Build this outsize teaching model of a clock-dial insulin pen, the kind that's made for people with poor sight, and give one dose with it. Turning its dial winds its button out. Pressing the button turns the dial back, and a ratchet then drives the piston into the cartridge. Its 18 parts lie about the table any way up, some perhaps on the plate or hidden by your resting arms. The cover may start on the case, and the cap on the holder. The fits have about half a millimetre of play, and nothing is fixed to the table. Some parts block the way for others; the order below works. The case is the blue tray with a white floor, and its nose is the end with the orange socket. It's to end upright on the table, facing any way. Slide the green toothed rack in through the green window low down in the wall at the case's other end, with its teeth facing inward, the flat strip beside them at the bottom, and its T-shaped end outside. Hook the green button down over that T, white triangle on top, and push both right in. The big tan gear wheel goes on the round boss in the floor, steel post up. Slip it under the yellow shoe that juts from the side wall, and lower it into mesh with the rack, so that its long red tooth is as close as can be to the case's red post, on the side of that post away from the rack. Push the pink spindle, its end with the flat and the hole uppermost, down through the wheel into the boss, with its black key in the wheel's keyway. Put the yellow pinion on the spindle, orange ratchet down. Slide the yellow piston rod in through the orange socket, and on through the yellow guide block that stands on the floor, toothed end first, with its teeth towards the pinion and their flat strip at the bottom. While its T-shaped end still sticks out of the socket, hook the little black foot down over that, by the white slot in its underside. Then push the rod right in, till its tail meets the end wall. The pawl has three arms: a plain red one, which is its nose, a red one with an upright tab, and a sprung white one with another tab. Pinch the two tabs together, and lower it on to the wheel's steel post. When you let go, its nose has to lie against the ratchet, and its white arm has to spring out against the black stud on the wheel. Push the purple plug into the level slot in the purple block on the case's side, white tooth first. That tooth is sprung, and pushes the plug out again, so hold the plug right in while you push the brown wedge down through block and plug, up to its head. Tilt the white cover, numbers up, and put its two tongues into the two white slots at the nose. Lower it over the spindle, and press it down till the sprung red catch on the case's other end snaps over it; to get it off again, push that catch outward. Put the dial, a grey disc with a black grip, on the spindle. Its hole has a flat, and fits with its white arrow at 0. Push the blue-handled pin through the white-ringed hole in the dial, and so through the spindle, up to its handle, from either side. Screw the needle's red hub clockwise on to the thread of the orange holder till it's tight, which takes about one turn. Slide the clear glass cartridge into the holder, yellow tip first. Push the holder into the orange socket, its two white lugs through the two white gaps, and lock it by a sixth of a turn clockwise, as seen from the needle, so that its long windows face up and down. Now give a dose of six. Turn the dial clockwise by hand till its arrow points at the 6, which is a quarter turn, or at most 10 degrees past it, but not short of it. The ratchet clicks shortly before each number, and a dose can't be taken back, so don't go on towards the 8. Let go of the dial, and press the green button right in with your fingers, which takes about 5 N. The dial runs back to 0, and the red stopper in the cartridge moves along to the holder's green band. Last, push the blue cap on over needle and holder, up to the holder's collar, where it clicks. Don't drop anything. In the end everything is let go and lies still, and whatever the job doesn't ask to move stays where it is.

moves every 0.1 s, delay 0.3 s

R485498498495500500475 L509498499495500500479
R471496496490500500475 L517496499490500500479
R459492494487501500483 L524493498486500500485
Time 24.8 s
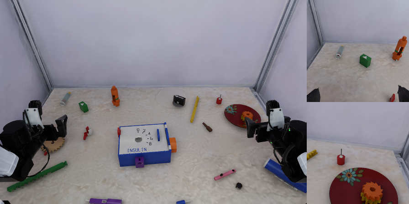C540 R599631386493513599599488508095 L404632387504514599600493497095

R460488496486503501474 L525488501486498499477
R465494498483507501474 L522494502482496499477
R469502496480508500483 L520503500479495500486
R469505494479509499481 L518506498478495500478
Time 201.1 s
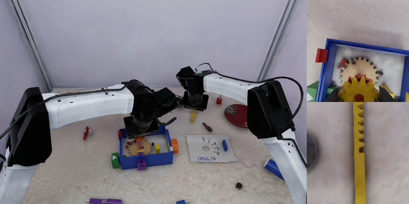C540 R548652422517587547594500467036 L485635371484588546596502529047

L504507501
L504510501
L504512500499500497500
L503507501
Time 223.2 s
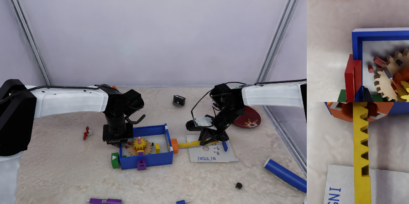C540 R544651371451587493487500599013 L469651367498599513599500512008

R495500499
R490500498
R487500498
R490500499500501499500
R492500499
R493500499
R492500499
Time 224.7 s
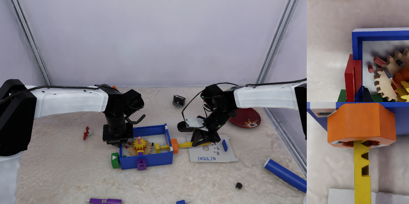C540 R537651369451587493488501599013 L469651367498599513599501512008

R495500499
R493500499
R492501499
R492501499
R492501499
R493500499
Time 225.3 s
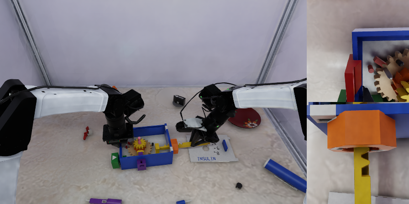C540 R535651369451587494488500599013 L469651367498599513599501512008

R495501499
R498501499
hold
hold
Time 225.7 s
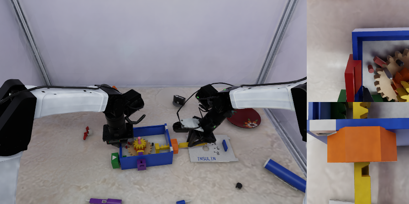C540 R532651369451587494488500599013 L469651367498599513599501512008

hold
R496501500
R493500499
R490501499499500499500
R493501499
R494501499
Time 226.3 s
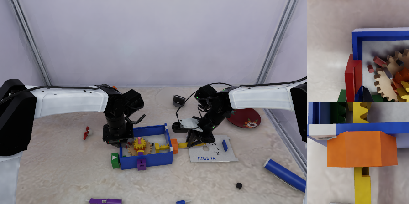C540 R531651369451587494488500599013 L469651367498599513599501512008

R495501499
R494500499
R493500499
R496501499
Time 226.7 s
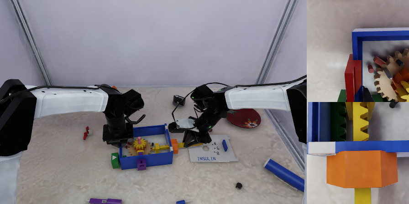C540 R528651369451587493487501599013 L469651367498599513599501512008

hold
hold
hold
hold
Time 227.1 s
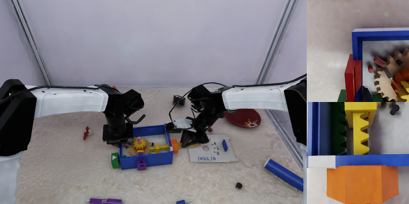C540 R526651368451587493488501599013 L469651367498599513599501512008

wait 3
R501500500500500500518
R501501500500500500518
R501500500500500500513
hold
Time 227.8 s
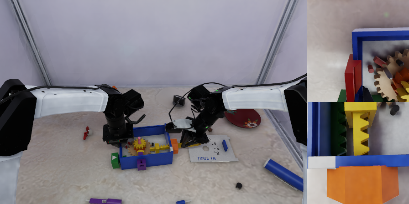C540 R526651368451587493488501599015 L469651367498599513599501512008

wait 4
R503491500
R506483501
R508471501
R509461501
R513455498499506500500
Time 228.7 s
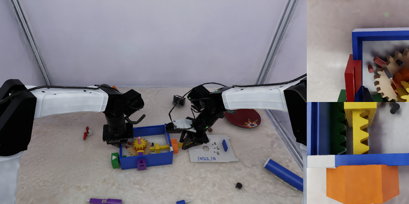C540 R527651368452587492488502599030 L469651367498599513599501512008

R516452493497511498500
R519460489495517496500
R521472488493521494500
R523484487491524492505
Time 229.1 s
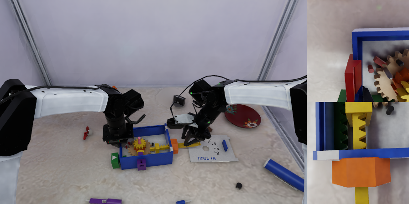C540 R528645368453588492490504599030 L469651367498599513599501512008

R525493486490525491505
R526497483489526491500
R528499482489526491500
R527498482489526491500
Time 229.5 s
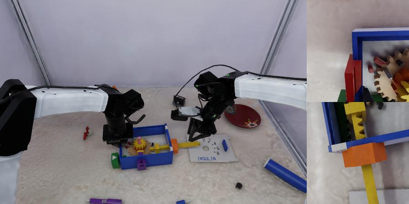C540 R532637366456590495507510599033 L469651367498599513599501512008

R527497484490526491500
R527497484490527491500
R528498483489527490500
R528498482489527490500
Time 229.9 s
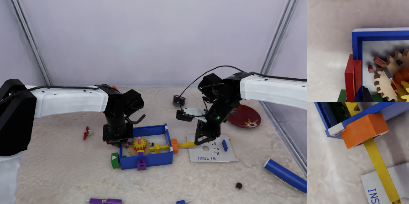C540 R538637362462592494530518594034 L469651367498599513599501512008

R528498482489527490500
R529500481489527490500
R529500481489526490500
R529502481490526490500
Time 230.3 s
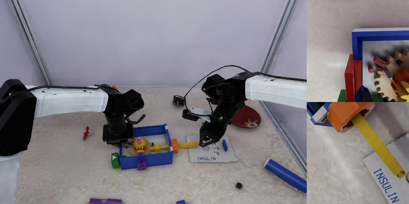C540 R543637359468595494553523582034 L469651367498599513599501512008

R528503481490526490500
R528504481490526490500
R528505481489526490500
R528506481489527490500
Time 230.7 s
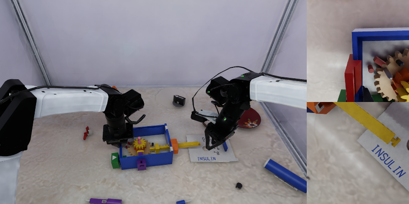C540 R549638355474596491572525565034 L469651367498599513599501512008

R529508480489527490500
R528509479489526489500
R528509479489526489500
R527510480489526489500
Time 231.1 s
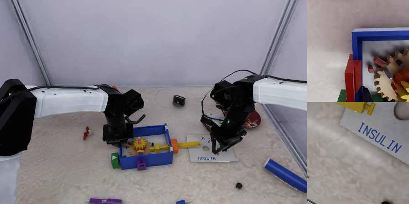C540 R554640352479597487587524543034 L469651367498599513599501512008

R528512479489526489500
R528513479489525489500
R527513478490525490500
R521508483493518492500
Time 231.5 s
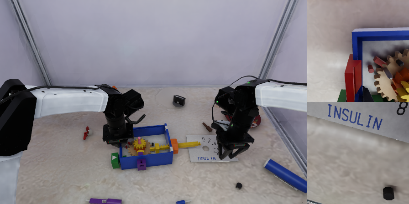C540 R560643348484597481596520519034 L469651367498599513599501512008

R519507484493517492500
R517506487494516493500
R518507485494516493500
R516506486495512494500
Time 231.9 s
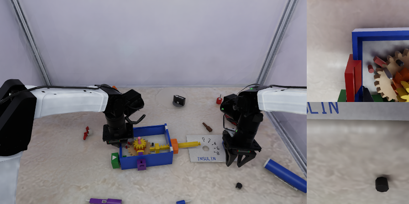C540 R566647344487596475599513497034 L469651367498599513599501512008

R514505488495510495500
R512504489496509495500
R514505489496510495500
R515507487495510495500
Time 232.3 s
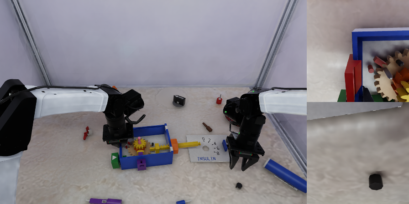C540 R569649342488595472598508484034 L469651367498599513599501512008

R514507487495510495500
R512506489496508496500
R510504490497506496500
R508502492498503497500
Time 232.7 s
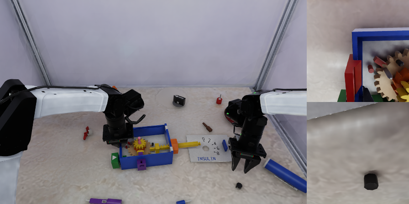C540 R571651341488595470597504475034 L469651367498599513599501512008

R507502492498502497500
R507502492498502498500
R507502492498501498500
R506501493
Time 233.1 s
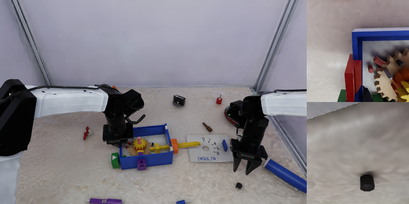C540 R572651340488595470596503471034 L469651367498599513599501512008

R504499496
R502498498
R502498498
R502498498
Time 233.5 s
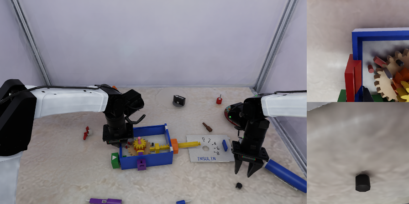C540 R573652338489594468595501470034 L469651367498599513599501512008

R501499498
hold
hold
hold
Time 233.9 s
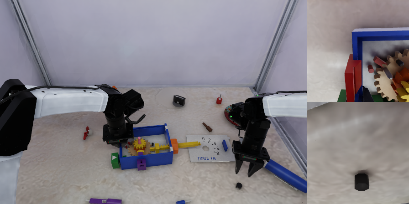C540 R573652338489594469595501470034 L469651367498599513599501512008

hold
hold
hold
hold
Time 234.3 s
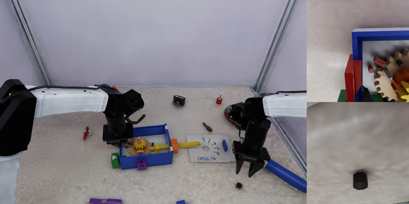C540 R573652338489594468595501470034 L469651367498599513599500512008

R498510497
R497517494
R497523492500501500500
R495523495
R493516500
R493515502503501501500
R494515502
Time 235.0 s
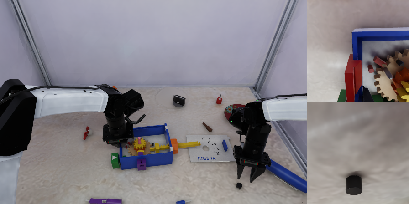C540 R574655335490594466595499469034 L469651367498599513599500512008

R495516500
R495515499
R494514500
R495514499
